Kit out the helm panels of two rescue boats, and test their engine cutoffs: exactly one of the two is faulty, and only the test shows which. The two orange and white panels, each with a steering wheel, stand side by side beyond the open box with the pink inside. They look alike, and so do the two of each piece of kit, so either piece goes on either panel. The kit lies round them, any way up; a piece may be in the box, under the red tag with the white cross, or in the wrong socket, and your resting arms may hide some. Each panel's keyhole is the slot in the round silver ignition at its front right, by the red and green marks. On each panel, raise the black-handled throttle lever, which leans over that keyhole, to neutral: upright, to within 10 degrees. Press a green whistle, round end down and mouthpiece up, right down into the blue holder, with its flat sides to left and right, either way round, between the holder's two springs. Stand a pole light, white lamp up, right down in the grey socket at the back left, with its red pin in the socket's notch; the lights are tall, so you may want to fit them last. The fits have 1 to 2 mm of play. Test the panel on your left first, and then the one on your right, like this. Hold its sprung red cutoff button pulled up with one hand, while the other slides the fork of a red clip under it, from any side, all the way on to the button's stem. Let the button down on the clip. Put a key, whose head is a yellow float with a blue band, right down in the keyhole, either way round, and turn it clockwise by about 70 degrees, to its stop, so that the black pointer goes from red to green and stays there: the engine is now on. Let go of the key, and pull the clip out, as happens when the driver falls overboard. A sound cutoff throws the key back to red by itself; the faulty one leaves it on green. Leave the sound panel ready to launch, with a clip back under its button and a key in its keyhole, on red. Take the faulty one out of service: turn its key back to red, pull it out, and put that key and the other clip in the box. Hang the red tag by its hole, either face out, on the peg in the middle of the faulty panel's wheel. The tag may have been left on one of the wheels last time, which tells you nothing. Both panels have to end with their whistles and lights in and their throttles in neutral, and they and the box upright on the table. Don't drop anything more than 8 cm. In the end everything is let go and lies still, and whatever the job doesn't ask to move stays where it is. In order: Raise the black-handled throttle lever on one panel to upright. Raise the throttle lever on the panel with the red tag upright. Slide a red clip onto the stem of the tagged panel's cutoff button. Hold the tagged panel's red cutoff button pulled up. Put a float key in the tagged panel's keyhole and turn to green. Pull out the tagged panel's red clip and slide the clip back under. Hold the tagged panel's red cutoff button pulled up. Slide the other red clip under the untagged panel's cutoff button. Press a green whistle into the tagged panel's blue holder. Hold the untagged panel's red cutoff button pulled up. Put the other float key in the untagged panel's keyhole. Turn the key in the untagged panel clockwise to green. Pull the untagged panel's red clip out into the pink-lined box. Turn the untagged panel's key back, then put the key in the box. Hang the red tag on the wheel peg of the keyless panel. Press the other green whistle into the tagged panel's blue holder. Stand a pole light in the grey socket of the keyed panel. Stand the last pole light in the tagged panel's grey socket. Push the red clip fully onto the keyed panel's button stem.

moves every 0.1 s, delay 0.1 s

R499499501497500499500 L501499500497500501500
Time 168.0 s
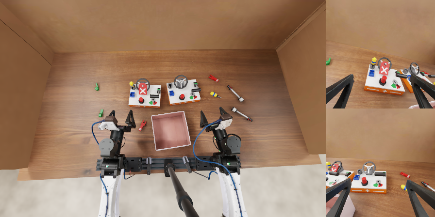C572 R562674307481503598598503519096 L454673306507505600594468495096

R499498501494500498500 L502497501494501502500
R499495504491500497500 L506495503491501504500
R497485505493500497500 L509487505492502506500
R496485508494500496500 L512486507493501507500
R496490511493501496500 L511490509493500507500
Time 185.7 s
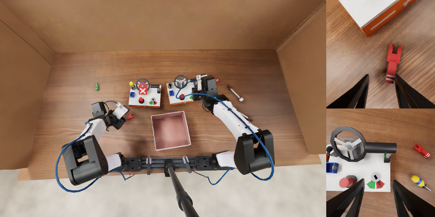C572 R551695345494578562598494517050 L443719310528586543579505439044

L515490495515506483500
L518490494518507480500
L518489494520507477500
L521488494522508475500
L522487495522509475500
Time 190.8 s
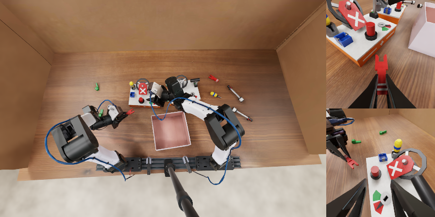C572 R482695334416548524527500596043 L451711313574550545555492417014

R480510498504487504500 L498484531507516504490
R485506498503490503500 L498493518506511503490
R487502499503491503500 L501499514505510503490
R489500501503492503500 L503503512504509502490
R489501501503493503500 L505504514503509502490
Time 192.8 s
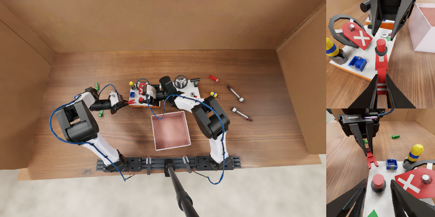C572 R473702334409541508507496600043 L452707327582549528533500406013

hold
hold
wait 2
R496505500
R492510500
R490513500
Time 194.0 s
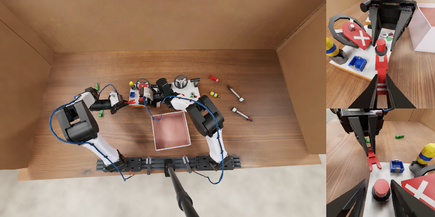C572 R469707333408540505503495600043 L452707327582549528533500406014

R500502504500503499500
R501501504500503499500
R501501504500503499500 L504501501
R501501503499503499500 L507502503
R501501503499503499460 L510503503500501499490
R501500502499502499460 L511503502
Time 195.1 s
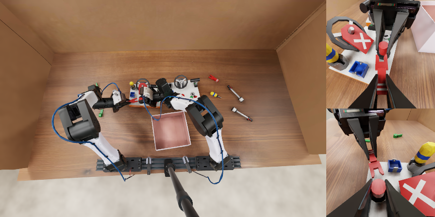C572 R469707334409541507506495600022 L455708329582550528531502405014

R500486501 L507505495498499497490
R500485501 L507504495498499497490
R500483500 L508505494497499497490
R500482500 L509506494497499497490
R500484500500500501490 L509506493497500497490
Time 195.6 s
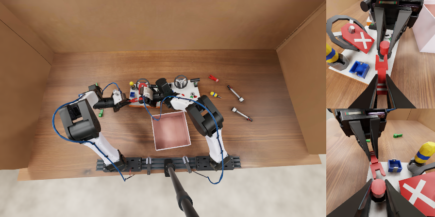C572 R469707334409541507506495600022 L455709330582550529532502405014

R500486500500500500490 L507505493497500497490
R500486500 L506504493497499497490
R500486500 L506503493498499497490
R500486500 L506503493498499497490
R500486500 L506502493498500497490
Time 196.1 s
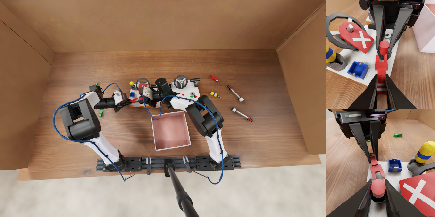C572 R469707334409542507506495600022 L456710329582550528532501405013

R500486500 L504500496499500497490
R500487500 L503499498
R500490500 L502500498
R500493500
R500494500
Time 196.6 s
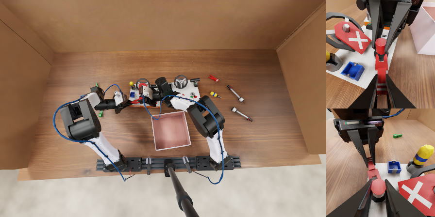C572 R469705334410542507506496600022 L457710328583548528532499405013

R500495500
R500495500
R500496500
R500497500
R500497500
R500497500
R500498500
R500498500
R500498500
R500498500
R500498500
R500498499
R500498499
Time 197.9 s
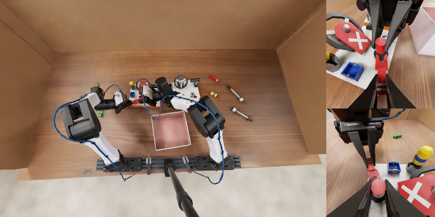C572 R469705334410542507506496600022 L458710328583548528532499405013

R500498499
L500501500
L501502501
L502503500
L503504500
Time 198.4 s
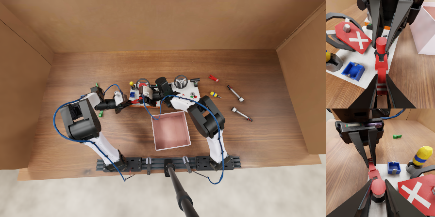C572 R469705334409542508506496600022 L457710329583548528532500405013

L504503499
L504502500
L504501500
L504501500
L504501499
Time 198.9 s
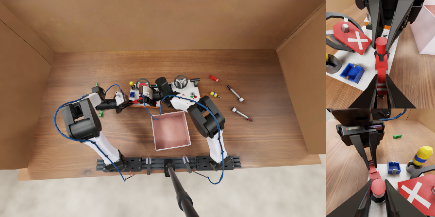C572 R469705334409542508506496600022 L458711329583548528532501405013

L504501499
L506501500
L507500501
L509500501
L509500500498500502490
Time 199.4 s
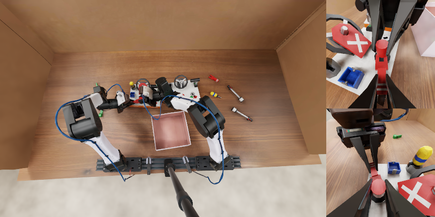C572 R469705334409542508506496600022 L461711330584546528532500405013

L507500500498500503490
L507499501498500504490
L506498501498499504490
L503498500498499504490
L502498500499500504490
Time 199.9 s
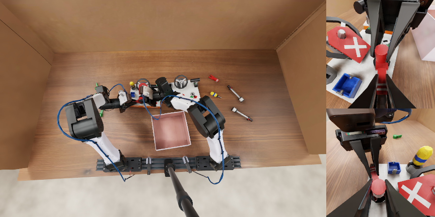C572 R469705334409542508506496600022 L463711330584545528532499405013

L502498500499500504490
L502498500500500504490
L502498500500500504490
L502498500500501504490
L501498500500501503490
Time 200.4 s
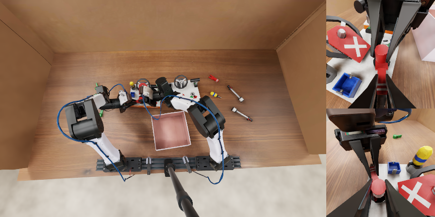C572 R469705334409542508506496600022 L463711330584547529533499406013

L501498500
hold
hold
hold
hold
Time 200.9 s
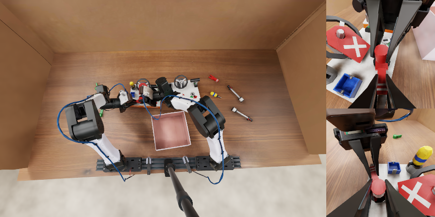C572 R469705334409542507506496600022 L463711330583549528532500405013

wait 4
R501508498499500499490
R503518496497500498490
R503518496
R502518496498500499490
R501515497
R501513499499500499490
R500511499
R500510500
R500509500500500499519
R499508500500500500519
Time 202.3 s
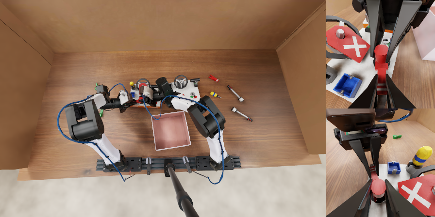C572 R469704334409541507506496600023 L464711330583549528532500405013

R508503501500501499515 L500500501500500500532
R520513505497505495500 L499500500500500500532
R525524507495507491500 L490491503501499501522
R528533507494508489500 L477482506503497501500
R522542508495508489500 L473478506504496503500
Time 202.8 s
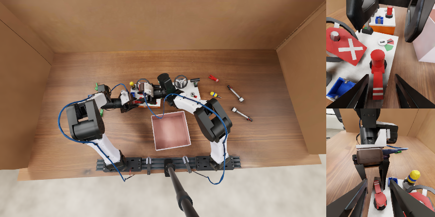C572 R470689332405531503500492600039 L465710329584549525530497405044

R515548508495508489500 L471477504504496504500
R511552507494508488500 L475476507500494510500
R510553507494508488500 L477476513498492516500
R510553508494508488500 L479475518494489521500
R510553508495508488500 L480477519490486522500
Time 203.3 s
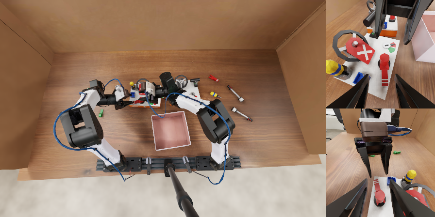C572 R471688332405531503500491600039 L459699332579555528533501406044

R509553508495508488500 L484482520487485522500
R509553508494508488500 L484486521486484523500
R510553508494508488500 L484490523486483523500
R509551508495508489500 L484492524488482524500
R508547508495507490500 L484500525488481524500
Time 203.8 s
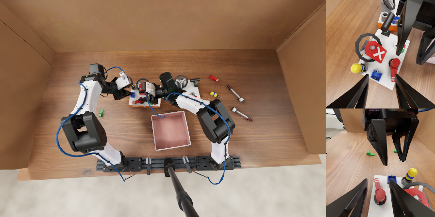C572 R472690332406533503501492600039 L459688340559576528543500410044

R507538508496506492500 L483507525487481524500
R505523507498505495500 L482518524486481523500
R503509505500503497500 L481523522488482521500
R501503503 L481523519490484519500
L480518513493487514500
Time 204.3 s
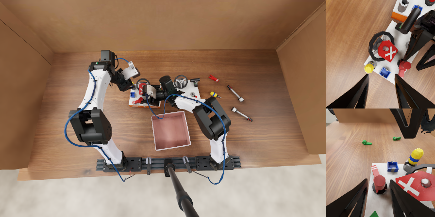C572 R474700333409541507506495600039 L461688348535591524555501416044

L480517511495489512500
L481516510496490510500
L484517510495491510500
L485518509495492509500
R499498500 L485518510496492509500
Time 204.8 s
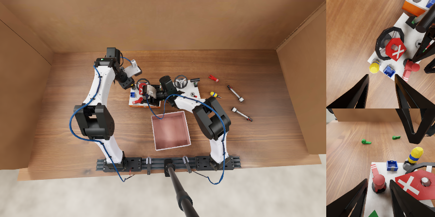C572 R474701333409541507506495600039 L460691351524595521560503420044

R499498500 L485517509496492509500
R499498500 L485514507496493508500
R499498501 L485512505497494506500
R499498501 L484511505498494505500
R499498501 L485510505498495505500
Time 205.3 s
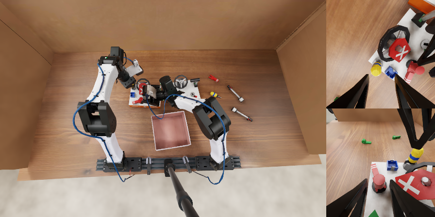C572 R474701333409542507506496600039 L459693353519596519562503422044

R499497501 L485510505498495504500
R499496501 L485510504498495504500
R499496500 L487509502499496503500
R499496501 L491505502500497502500
R499497501 L493503502
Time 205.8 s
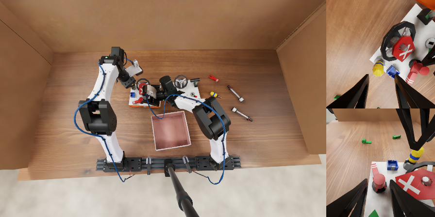C572 R474701333409542507506496600039 L458695354515597518564504423044

R499497501 L495503501
L496503500
L499503499
L500503498
L501503498
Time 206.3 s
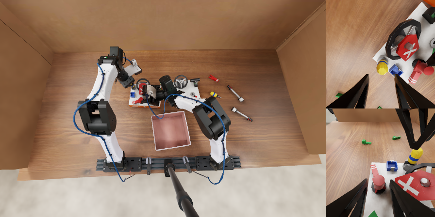C572 R474701333409541507506496600039 L456695354515597520565506424044

L501503497
L501503497
L501502498
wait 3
L502504501499499500500
L503509503499498500500
L503513504498497501500
L504514503498497501500
